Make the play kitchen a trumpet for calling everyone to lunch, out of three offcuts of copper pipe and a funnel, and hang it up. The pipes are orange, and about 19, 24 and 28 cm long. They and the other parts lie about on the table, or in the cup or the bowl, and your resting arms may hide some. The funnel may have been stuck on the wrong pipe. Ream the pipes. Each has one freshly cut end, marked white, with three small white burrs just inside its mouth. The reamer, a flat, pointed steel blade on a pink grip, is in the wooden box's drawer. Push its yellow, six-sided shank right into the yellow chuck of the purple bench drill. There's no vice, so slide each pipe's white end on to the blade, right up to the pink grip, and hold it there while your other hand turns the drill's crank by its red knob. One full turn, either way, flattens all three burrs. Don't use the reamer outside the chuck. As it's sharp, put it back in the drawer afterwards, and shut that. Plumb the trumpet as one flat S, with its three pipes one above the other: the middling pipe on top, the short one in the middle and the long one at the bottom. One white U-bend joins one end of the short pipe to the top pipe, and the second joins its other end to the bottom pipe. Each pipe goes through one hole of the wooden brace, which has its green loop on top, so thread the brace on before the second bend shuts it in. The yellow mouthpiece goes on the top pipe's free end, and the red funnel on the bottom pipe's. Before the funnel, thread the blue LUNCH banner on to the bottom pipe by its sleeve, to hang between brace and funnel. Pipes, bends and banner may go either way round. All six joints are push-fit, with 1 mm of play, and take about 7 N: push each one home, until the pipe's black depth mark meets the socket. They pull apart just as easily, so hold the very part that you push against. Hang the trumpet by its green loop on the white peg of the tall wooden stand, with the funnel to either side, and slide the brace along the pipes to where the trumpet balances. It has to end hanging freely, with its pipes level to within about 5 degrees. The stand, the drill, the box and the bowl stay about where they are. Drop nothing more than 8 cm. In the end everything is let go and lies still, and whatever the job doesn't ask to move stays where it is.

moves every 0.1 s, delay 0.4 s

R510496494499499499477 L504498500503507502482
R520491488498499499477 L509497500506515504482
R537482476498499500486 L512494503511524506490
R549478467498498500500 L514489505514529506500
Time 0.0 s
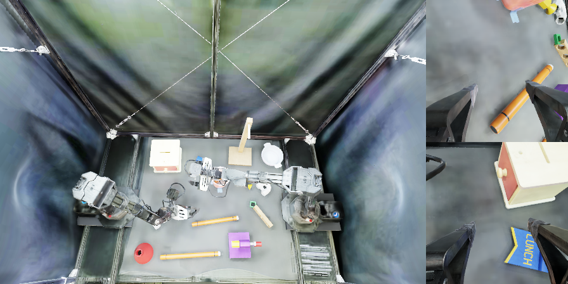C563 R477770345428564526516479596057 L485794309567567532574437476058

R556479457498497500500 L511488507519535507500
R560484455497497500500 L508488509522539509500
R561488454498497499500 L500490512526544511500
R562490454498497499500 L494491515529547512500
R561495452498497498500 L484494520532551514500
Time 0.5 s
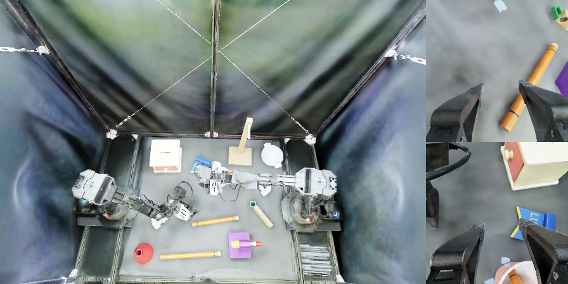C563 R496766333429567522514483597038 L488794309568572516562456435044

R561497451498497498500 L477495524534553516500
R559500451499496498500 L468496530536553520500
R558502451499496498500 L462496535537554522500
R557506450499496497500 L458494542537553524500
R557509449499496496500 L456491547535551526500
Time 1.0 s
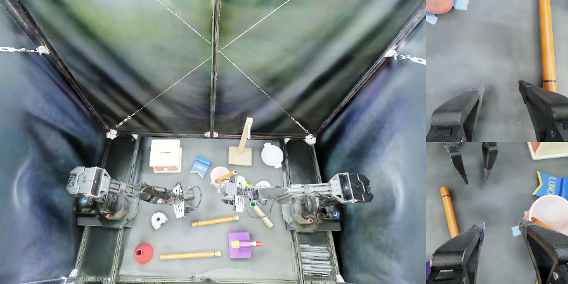C563 R523763312430569516512488599038 L479796314554584502496505400044

R554512448500495496500 L456485550533546527500
R553515448500495496500 L458481552532542527500
R547519451500496497500 L463475551528536526500
R542522454500496497500 L468472550526531525500
R531525462501496497500 L474472544522523521500
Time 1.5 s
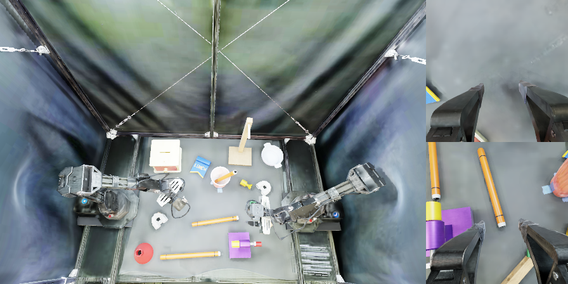C563 R548765287433573509507495600038 L457797331522596519418529450044

R523527469502496497500 L480472537518518518500
R511525482502497498500 L490480523511510510500
R504523490502497499500 L498487513505503503500
R500515495 L503491506
R499509499 L504493504
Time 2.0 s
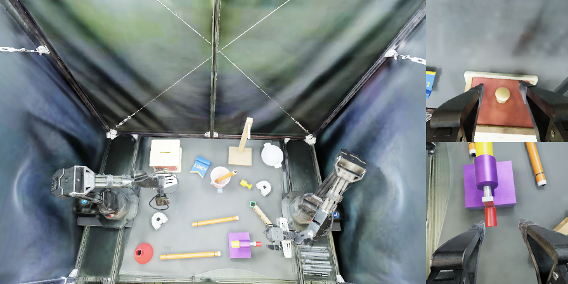C563 R563775268436577502502499600038 L442789349502590544400503497044

R499504501 L504493504
R499503502 L504493504
R499503502 L503495503
R499503501 L502497502
R499502502
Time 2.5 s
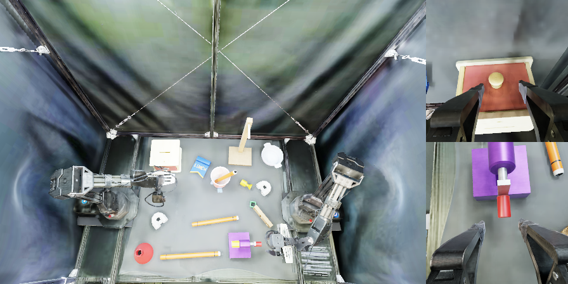C563 R564779266437578501500499600038 L441787350501589546400502499044

R500501501
R500501501
hold
hold
hold
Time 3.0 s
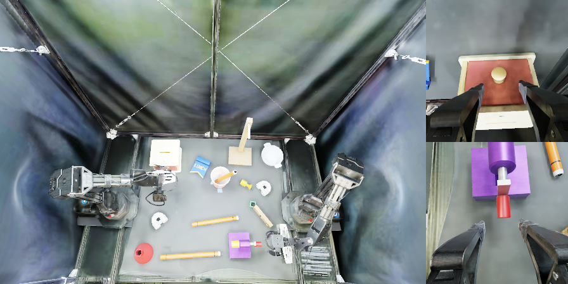C563 R564779266437577502500497600038 L442786351502588547400503499044

R494507502 L500506505
R489514503 L501512510500501499500
R483519504500499500500 L500520514
R481521503 L497526514
R484518501 L496525510
R488514501 L494522506
R493508500 L495514502
R497503500 L494510500
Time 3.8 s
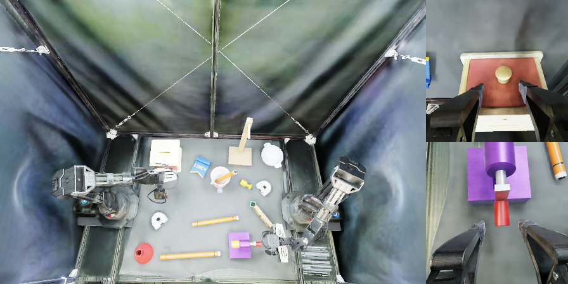C563 R559785267436577502499497600038 L444790356505588547400505500044

L494507499
L494507498
L494507498
L494507498
L496505498
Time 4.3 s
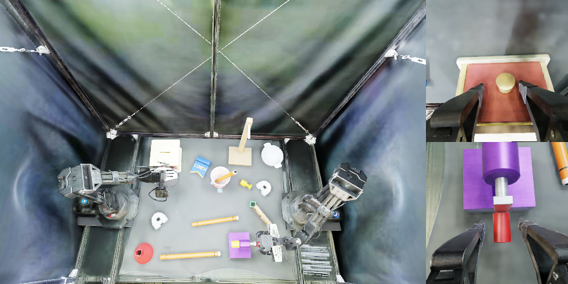C563 R556789267436577501498496600038 L444794358505588547400505500044

L498503499
hold
hold
hold
hold
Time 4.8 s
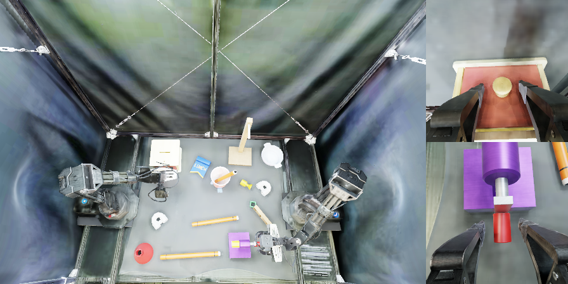C563 R556789267436577501498497600038 L443795358503588547400504500044

R500500501500500500462 L499500500500500500460
R500500501500500500462 L500499500500501500460
R500499500500500500476 L500499500500501500470
R500499500500500500483 L500500500500500500476
R500500500500500500483 L500499500500500500476
R500499499499500500483 L500499500500500500476
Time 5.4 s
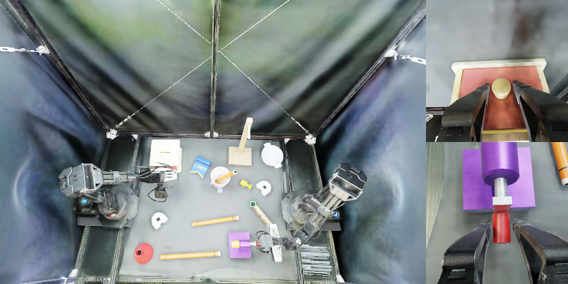C563 R556789268437577502498497600017 L442795357503588547400504500024

L500499500
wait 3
L501500488
L501499477
L501499465
L501500460
L501499458
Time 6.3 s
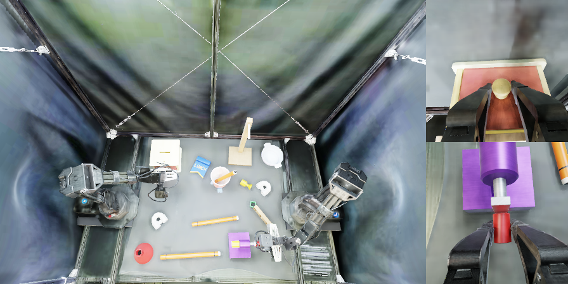C563 R556789268437577501499497600018 L442795356503588547400504499024

L501499457
L500499459
L500499461
L500499468
L500498474
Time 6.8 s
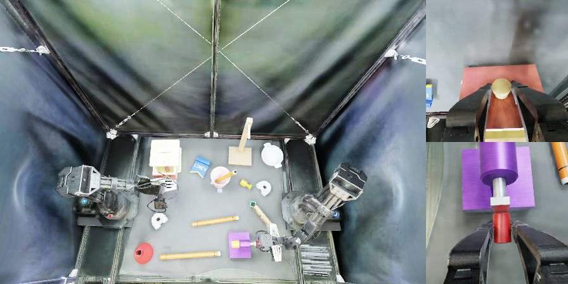C563 R556789268437577501499497600018 L443796341503588547400503499024

L500498486
L501498493
L502498497
L502498498
L501499498
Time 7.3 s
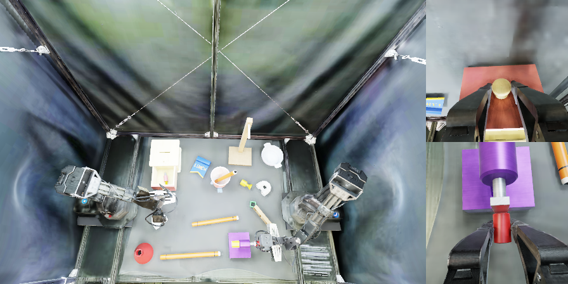C563 R556789268437577501499497600018 L443796328503588547400503500024

L501499498
L502499498
L501499499
hold
L502499499
hold
L501500500500501500518
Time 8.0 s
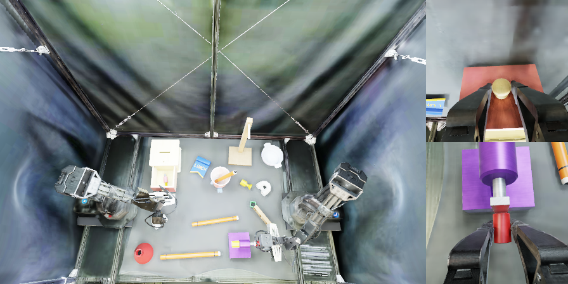C563 R556789268437577501499497600018 L443795328503588547400503500024

L501500500500501500518
L501500500500500500515
hold
hold
hold
hold
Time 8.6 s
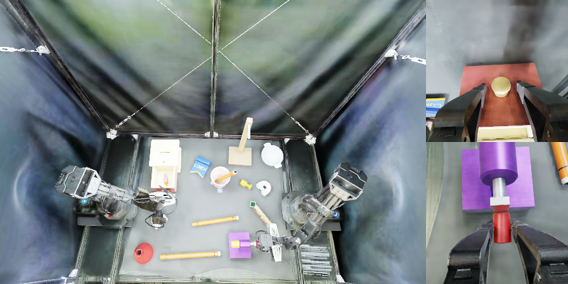C563 R556789268437577501499497600018 L443795328502588547400503499040

L500487494
L500474488
L500454492491498499500
L499441501481496498500
L498450525472490496500
L496465542467487496500
L497482549469486495500
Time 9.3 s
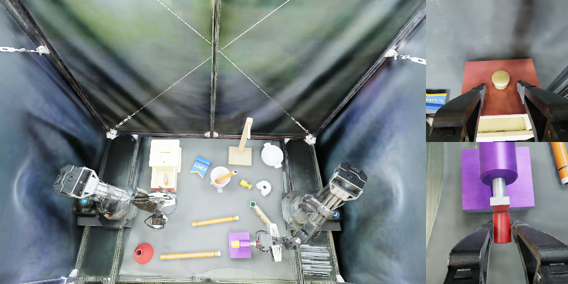C563 R556789268437577501499497600018 L443788324502590545400502500040

L498491547472487494500
L500503533483492496500
L500509523492495497500
L502507508497500498500
L501503504
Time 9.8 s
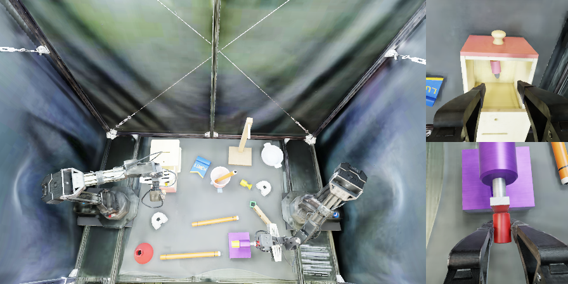C563 R556789268437577501499497600018 L442774340502600503401503486040

hold
hold
hold
L501513502499502499489
L501527503499505499489
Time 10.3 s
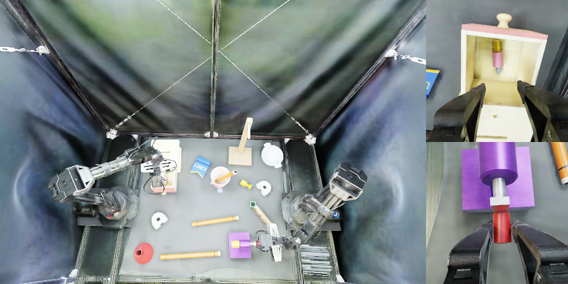C563 R556789268437577501499497600018 L442776345504600496402503482040

L499539501499505500494
L497545499499503501500
L497542498
L497538498
L496531498
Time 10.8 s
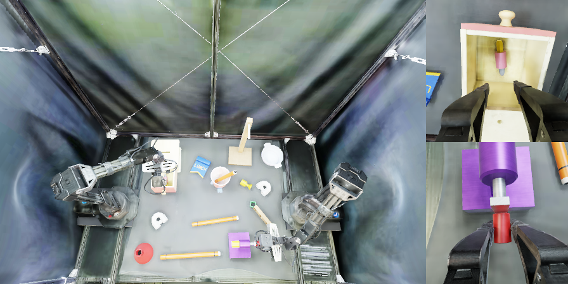C563 R556789268437577501499497600018 L443785347505600496401505488030

L496527497
L495517497
L495509497
L495504497
L496503497
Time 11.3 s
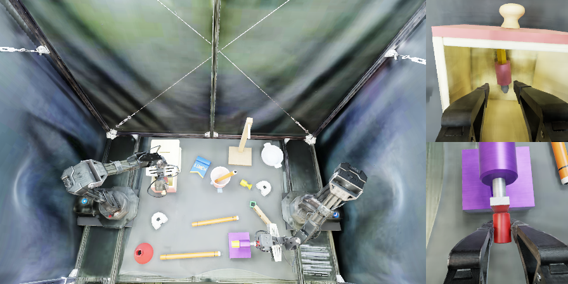C563 R556789268437577501499497600018 L443798347505600496401505488030

L495503497
L496502497
L496502499
L498501498
hold
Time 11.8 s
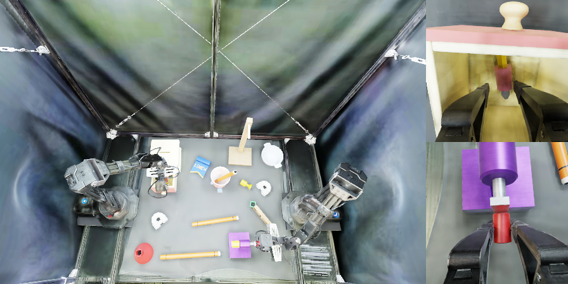C563 R556789268437577501499497600018 L443799346505600495401504488030

hold
hold
hold
L500501500
L501502500
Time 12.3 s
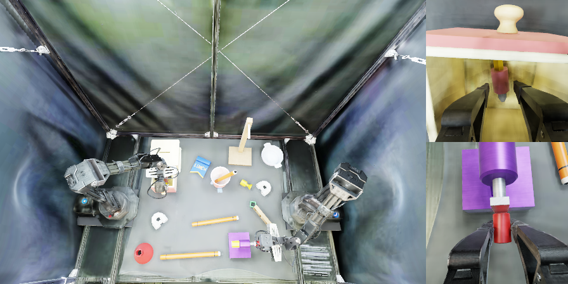C563 R556789268437577501499497600018 L442800346504600495401504488030

L500502500
L500502499
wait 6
L500500500499500500469
L500500500500500500469
L500500500500500500478
L500500501500500500479
L500500501500500500479
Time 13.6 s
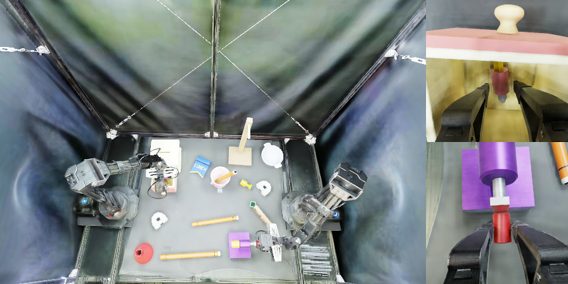C563 R556789268437577501499497600018 L442800346504600495401504488022

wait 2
R500501500 L500487501
R500501498 L500474501
R500501496 L502450502
R500501494 L503434504
R500500493 L511434493501492500490
R500500491 L518441484500485502490
R500499488 L534461463499479504490
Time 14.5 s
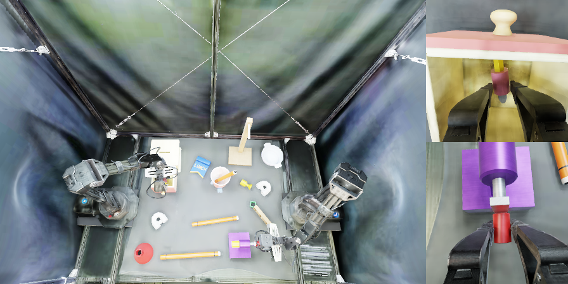C563 R556789268437577501500498600018 L442791345503600493401502489022

R500498487 L545475448498475505490
R500498489 L550487438497474505490
R500497489 L550492436496475505490
R499498491 L549495436495475505490
R498499496 L549497436494474504490
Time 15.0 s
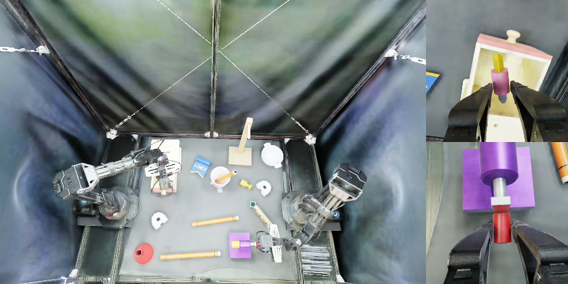C563 R556789267437577502500497600018 L450774335498600492408495461022

R498502502 L550498435493473503490
R497503503 L549499434493472502490
R497502503 L549501434492472501490
R497502503 L550501434492472500490
R498502502 L551502434491471499490
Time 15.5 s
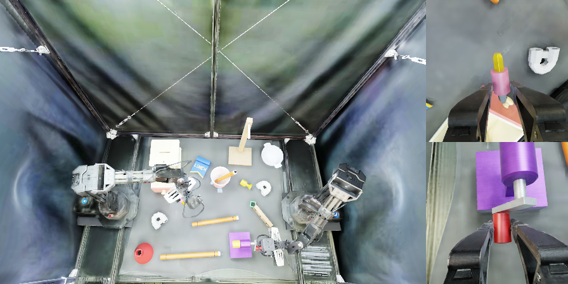C563 R557788263436577499497499600018 L470774308492598483435481426022

R498503503 L551502435491471498490
R498503503 L550503439491471497490
R497502503 L549502443491472496490
R498502503 L547497458493481496490
R497502503 L545494472495489495490
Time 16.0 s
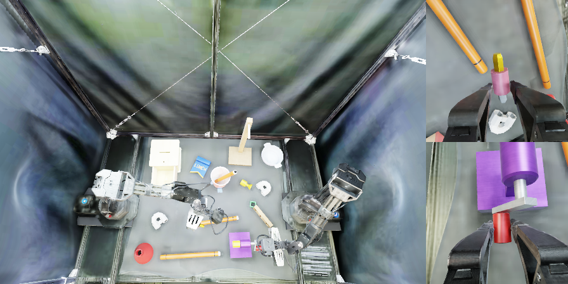C563 R557788263436577499497499600018 L491779281498595469479470407022

R498503503 L537491486497495496490
R497502503 L531488492498498496490
R497502503 L519486495499500496490
R498502502 L511487498500500496490
R497502503 L507486498500500496490
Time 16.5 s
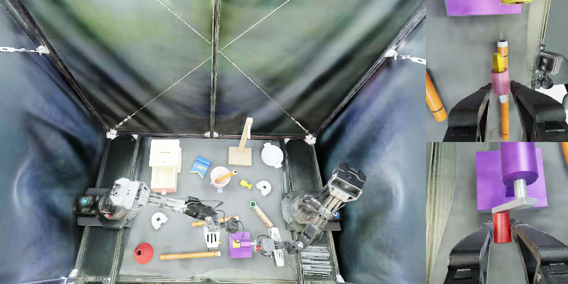C563 R557788263436577499497498600018 L509784266507593463505462407022

R498502502 L506486498499500496490
R497502503 L506485497499500496490
R498503503 L505487497499499497490
R497502503 L505488498500499497490
R498503503 L503490499
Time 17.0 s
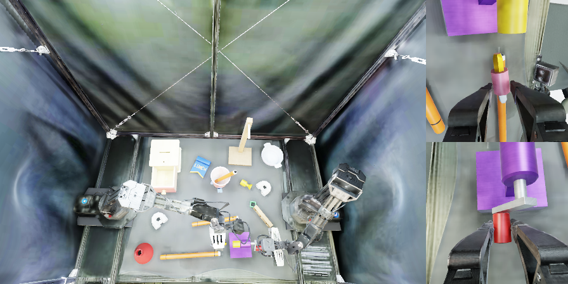C563 R557788263436577499497498600018 L512783265508592463505462408022

R498502502 L502491498
R497502503 L501492499
R497502502 L500493497
R497502503 L500496498
R498503503 L500498499
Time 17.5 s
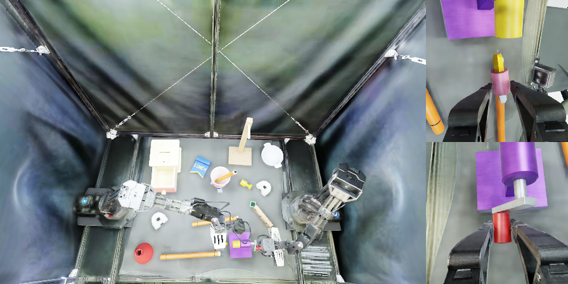C563 R557788263436577499497498600017 L514782265510592463505462408022

R497502503
R497502503
R498503503
R498503503
R498502503 L501499499498503500490
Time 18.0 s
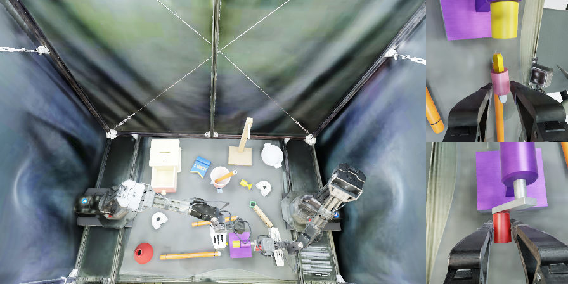C563 R557788263436577500497498600017 L514780265511592462505462408022

R498503503 L502499499497506499490
R497502503 L502501497496509499490
R498503503 L503504500496508500490
R498502503 L505509503497505502490
R497502502 L507512506499502503490
R498503503 L507513506
R498502503 L506512505
R497502503 L505512505
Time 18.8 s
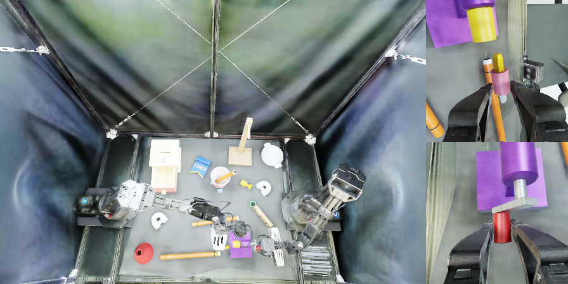C563 R557788263436577500497498600018 L515777262510590457494457410022

R497502503 L504513505
R498503503 L503512506
R498503503 L502512506
R498502503 L500513506
R498503503 L501512506
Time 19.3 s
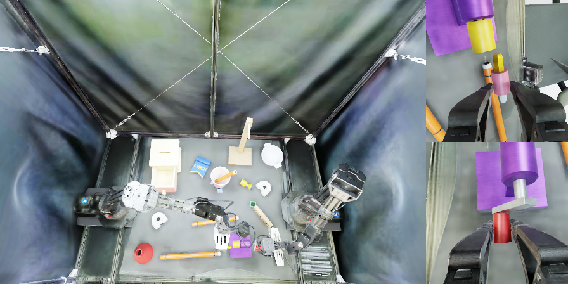C563 R557788263436577500497498600018 L517777262509590456493457410022

R498503503 L500512506
R498502503 L500509505
R497502502 L500506504
R497502503 L499503501
R498502503 L499502500
